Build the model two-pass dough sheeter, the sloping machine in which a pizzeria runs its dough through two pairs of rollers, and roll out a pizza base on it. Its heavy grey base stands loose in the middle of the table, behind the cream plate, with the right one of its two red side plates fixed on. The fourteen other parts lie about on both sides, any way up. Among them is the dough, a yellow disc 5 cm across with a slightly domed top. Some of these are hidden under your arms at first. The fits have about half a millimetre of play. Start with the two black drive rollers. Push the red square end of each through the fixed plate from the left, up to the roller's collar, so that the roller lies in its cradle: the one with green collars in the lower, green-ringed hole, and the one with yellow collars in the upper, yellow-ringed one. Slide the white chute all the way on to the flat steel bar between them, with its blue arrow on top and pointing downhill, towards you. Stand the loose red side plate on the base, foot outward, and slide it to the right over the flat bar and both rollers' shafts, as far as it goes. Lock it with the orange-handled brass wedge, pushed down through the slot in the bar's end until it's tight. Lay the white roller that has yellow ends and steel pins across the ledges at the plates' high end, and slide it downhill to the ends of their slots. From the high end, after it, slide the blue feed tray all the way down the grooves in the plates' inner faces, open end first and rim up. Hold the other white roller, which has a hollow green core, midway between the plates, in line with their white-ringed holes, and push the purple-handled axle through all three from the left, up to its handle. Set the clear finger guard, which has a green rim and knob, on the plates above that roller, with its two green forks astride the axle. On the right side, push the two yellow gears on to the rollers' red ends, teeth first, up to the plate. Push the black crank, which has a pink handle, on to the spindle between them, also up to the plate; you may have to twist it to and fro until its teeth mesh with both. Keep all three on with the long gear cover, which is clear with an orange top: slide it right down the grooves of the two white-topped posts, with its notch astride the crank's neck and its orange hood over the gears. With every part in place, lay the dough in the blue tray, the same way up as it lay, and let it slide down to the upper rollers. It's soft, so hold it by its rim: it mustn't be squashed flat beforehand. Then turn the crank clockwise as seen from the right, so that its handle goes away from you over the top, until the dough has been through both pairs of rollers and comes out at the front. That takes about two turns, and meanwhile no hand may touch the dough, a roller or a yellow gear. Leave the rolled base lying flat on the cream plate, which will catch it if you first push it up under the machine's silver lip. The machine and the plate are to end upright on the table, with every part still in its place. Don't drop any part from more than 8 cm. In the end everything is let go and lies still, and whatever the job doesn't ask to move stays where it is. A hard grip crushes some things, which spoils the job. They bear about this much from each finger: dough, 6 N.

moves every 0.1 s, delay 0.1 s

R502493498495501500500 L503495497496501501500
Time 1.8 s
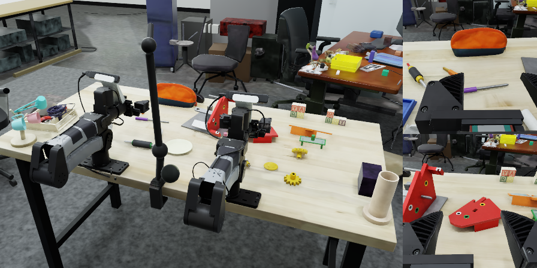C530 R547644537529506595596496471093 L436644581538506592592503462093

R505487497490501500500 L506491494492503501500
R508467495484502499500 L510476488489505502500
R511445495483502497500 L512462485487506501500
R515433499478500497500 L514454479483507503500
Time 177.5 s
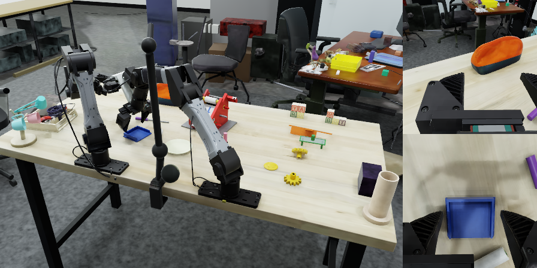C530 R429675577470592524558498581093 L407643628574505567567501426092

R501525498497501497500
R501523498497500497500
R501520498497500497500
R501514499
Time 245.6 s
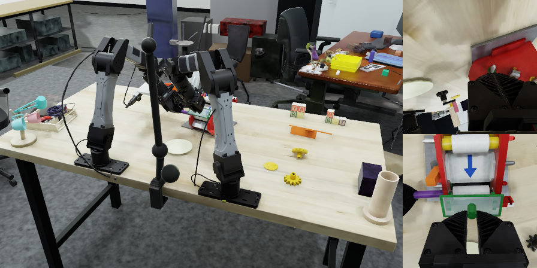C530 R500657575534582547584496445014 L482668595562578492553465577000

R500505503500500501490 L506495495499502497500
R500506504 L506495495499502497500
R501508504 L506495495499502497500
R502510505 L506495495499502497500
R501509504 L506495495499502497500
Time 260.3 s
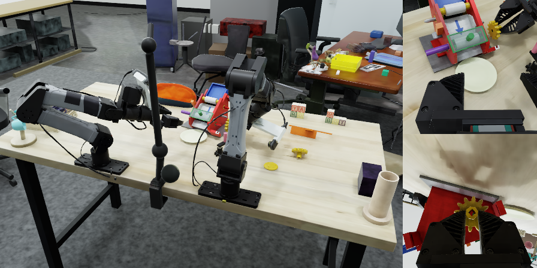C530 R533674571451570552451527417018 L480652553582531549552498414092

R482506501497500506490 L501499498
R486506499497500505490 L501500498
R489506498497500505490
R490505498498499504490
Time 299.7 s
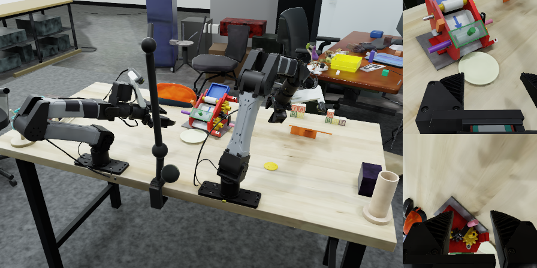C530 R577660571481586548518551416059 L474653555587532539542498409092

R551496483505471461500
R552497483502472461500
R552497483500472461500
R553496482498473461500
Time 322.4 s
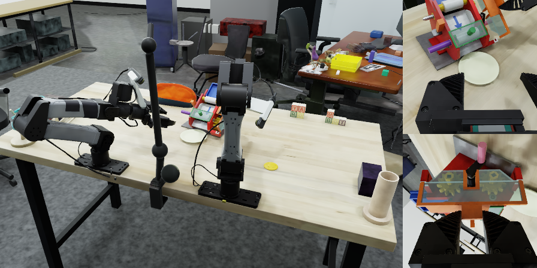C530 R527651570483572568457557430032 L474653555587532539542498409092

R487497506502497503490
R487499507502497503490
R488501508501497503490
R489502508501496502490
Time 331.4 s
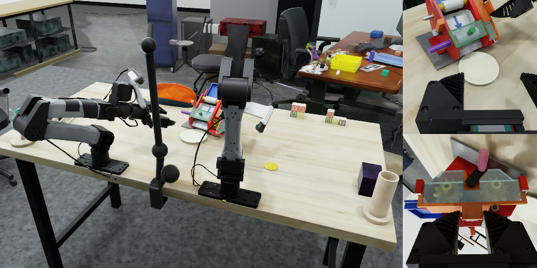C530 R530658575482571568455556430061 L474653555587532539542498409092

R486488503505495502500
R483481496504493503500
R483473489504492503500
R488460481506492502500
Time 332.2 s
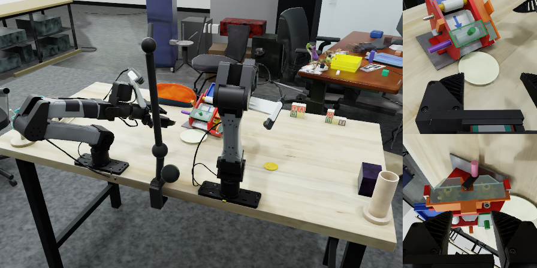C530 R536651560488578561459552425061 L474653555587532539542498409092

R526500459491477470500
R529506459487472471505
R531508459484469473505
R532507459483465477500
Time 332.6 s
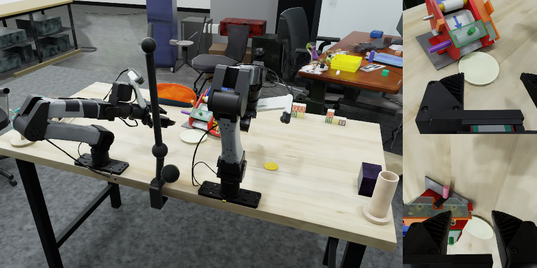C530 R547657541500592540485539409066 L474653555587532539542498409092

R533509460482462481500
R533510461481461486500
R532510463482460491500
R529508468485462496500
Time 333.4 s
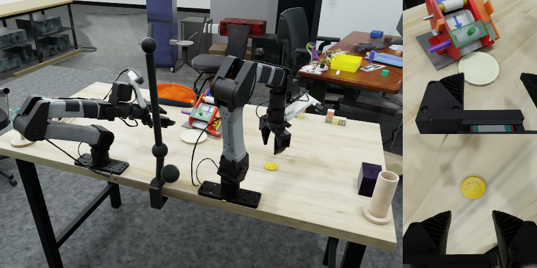C530 R567667512502600498539498408066 L474653555587532539542498409092

R499519504502487502500
R494517506503491503500
R490512505502494504500
R491507506503495504500
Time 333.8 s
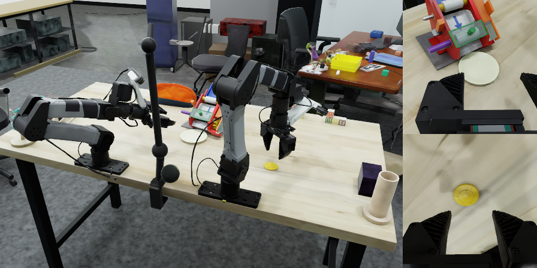C530 R569670512503600497546496411066 L474653555587532539542498409092

R491506507503496503500
R491506507503496503500
R491506507503496503500
R491504507503497503500
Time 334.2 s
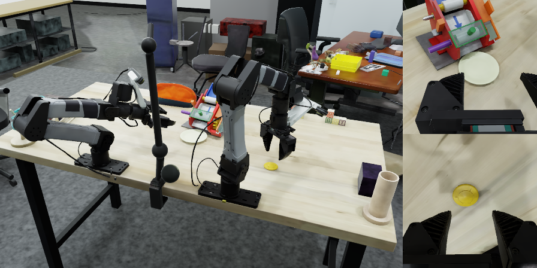C530 R569671511503600497547496412066 L474653555587532539542498409092

R493503506503498503500
R494501506503498503500
R496500504502498502500
R497500503
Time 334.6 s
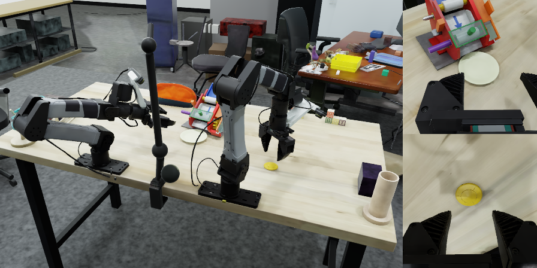C530 R568672513500600500549499413066 L474653555587532539542498409092

hold
hold
hold
hold
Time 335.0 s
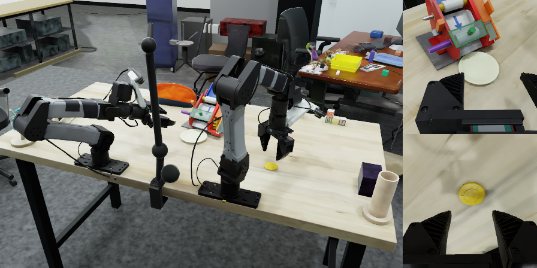C530 R567672513500600500549500413066 L474653555587532539542498409092

R500510499
R500521499499501499500
R498528498
R497530497
R499524496
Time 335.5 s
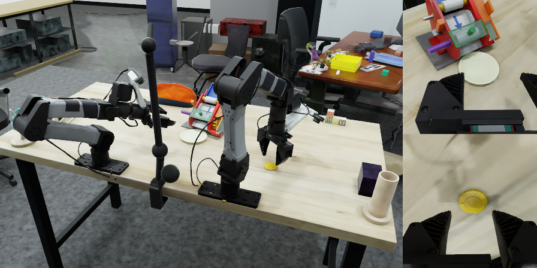C530 R567680514501600501550501414066 L474653555587532539542498409092

R499518496
R501510497
R501505497
R501502498
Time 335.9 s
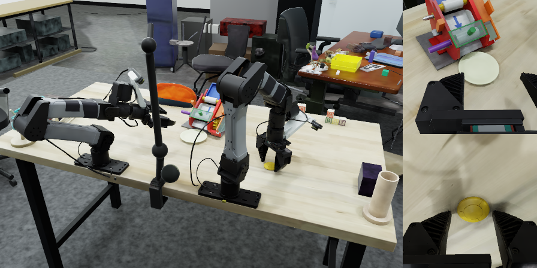C530 R567684513500600500550500414066 L474653555587532539542498409092

R501501498
R501501498
R501501498
R501501498
R501501498
R501501498
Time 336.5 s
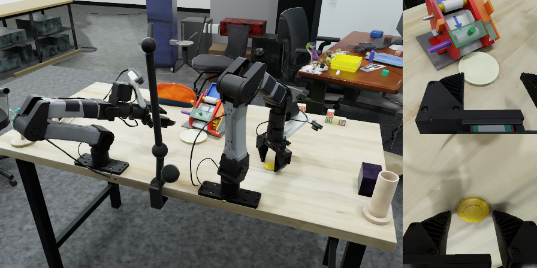C530 R567684514500600500549500413066 L474653555587532539542498409092

R501501498
R501501498
R501501498
R501501498
R501501498499500500491
R501501498499500500491
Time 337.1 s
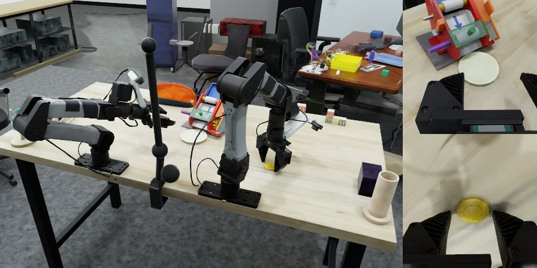C530 R567684513501600499549499413062 L474653555587532539542498409092

R500500499500500500495
hold
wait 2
R500501499500500500494
R500500499500500500494
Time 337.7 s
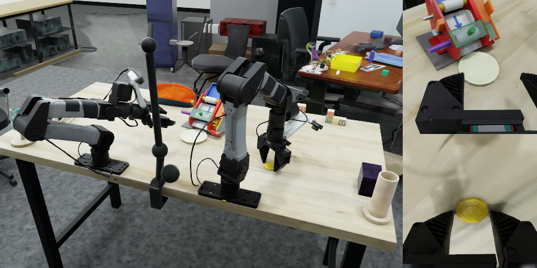C530 R567684513501600500549499413055 L474653555587532539542498409092

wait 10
R499496499
R499493499
R499489499
R500485500
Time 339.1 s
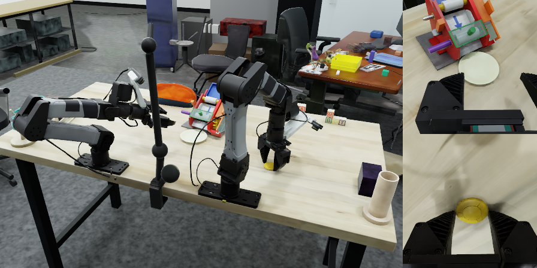C530 R567684512500600498549499413052 L474653555587532539542498409092

R503485503
R507485508503501497500
R509485510504500496500
R509485510504500496500
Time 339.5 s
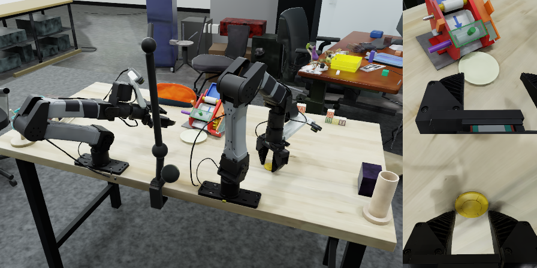C530 R565684511498600496549497413052 L474653555587532539542498409092

R509486510505501496500
R509486511505501496500
R509487510504500497500
R506491507503500498500
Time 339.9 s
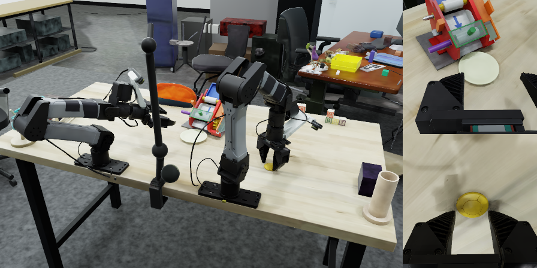C530 R567681512500600498549498413052 L474653555587532539542498409092

R502496503
hold
hold
hold
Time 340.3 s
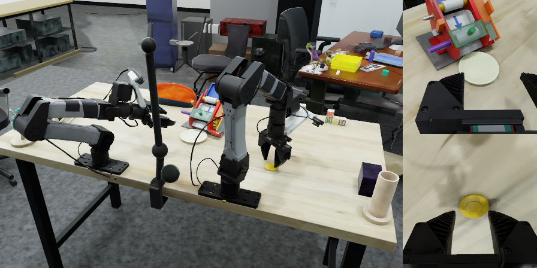C530 R568680513502600499549498413052 L474653555587532539542498409092

hold
R499501500500500500513
R500502500500500500513
R500505498501500500507
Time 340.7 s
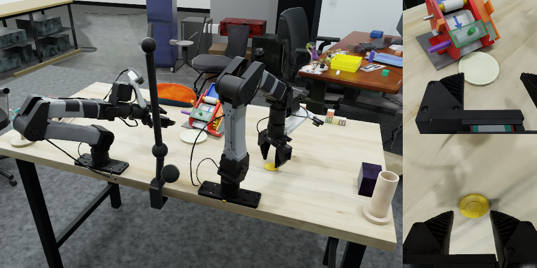C530 R568680513502600499549498413064 L474653555587532539542498409092

R498507496500499501500
R497509496
R497511495
R496513493500498502500
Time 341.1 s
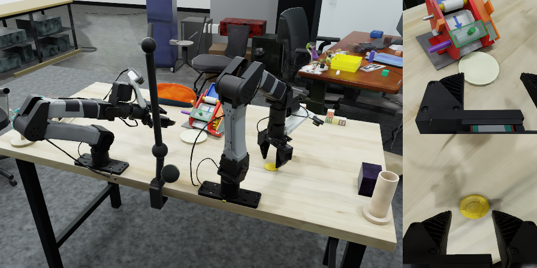C530 R568680514503600500549499413065 L474653555587532539542498409092

R494514492499498503500
R494513493499498503500
R494511495500498503500
R494510495
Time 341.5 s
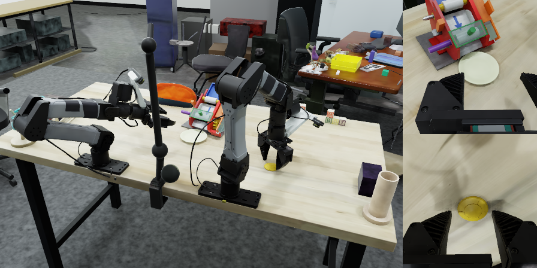C530 R568682513502600501550499413065 L474653555587532539542498409092

R494509495
R494509495
R494509495
R495507496
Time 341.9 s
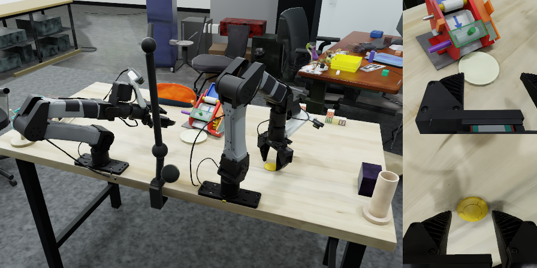C530 R568683512501600500550500414065 L474653555587532539542498409092

R497504498
R499503499
R499502499
R499502499
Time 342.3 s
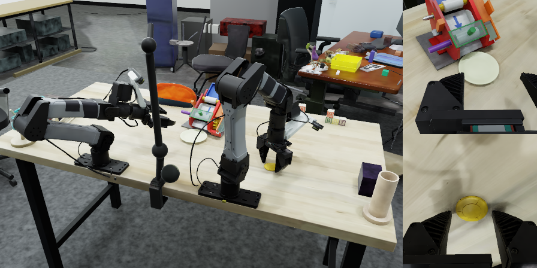C530 R567684512501600500551500414065 L474653555587532539542498409092

hold
hold
R500501499499500500492
R500501499499500500492
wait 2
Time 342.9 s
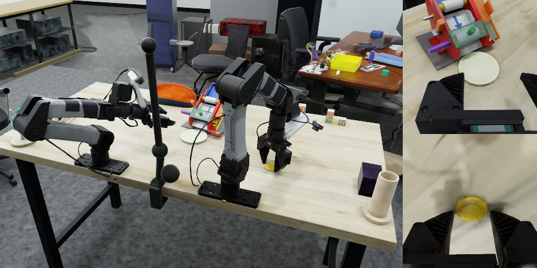C530 R567684512500600500551500414057 L474653555587532539542498409092

hold
hold
R500500500500500500494
R500500500500500500494
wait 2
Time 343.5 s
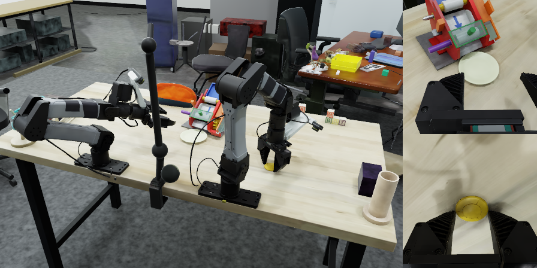C530 R567684511500600500551500414052 L474653555587532539542498409092

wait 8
R500500500500500500505
R500500500500500500505
hold
hold
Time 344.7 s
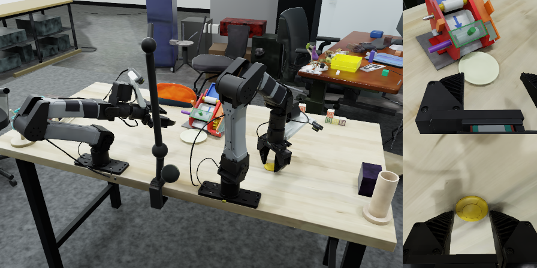C530 R567684511500600500551500414056 L474653555587532539542498409092

hold
hold
R500500500500500500494
R500500500500500500494
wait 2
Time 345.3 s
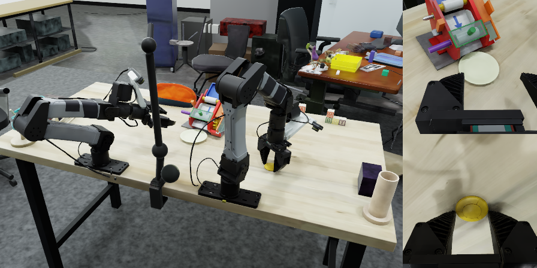C530 R567684511500600500551500414052 L474653555587532539542498409092

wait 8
R498495501
R496490502
R496484503
R498479505
R504479510503500497500
R509481513504500496500
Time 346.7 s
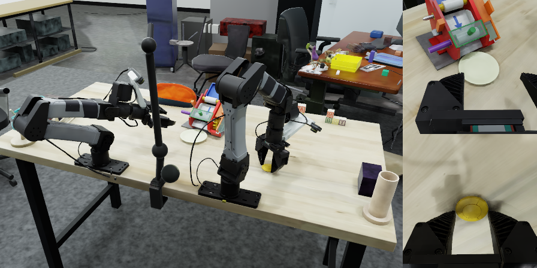C530 R564683510497600497551499414052 L474653555587532539542498409092

R508485511504500496500
R506487509503500497500
R505488509503500497500
R506488509503500497500
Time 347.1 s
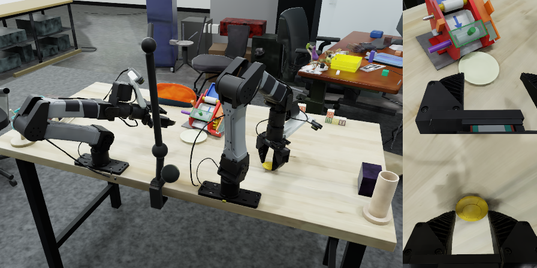C530 R565682511497600497551499414052 L474653555587532539542498409092

R505490508503501497500
R503492504502501498500
R501496502
R501498501
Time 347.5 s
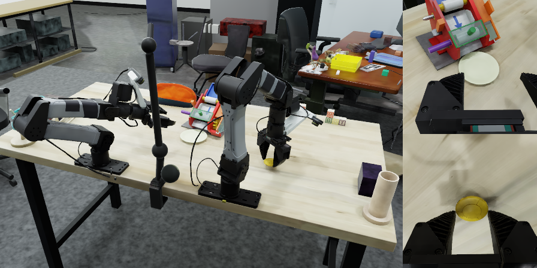C530 R566679513500600500551500414052 L474653555587532539542498409092

hold
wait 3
R499491500
R499481499
R497470509500498497500
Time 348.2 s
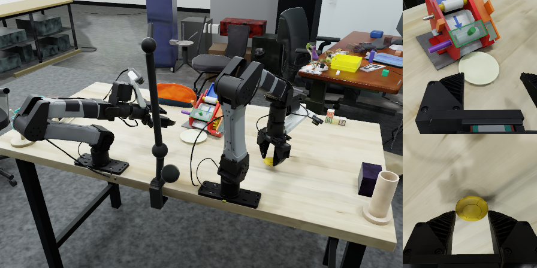C530 R565676512498600498551499414052 L474653555587532539542498409092

R495464519501497494500
R488462534501495492500
R484462541500495491500
R480461549501494489500
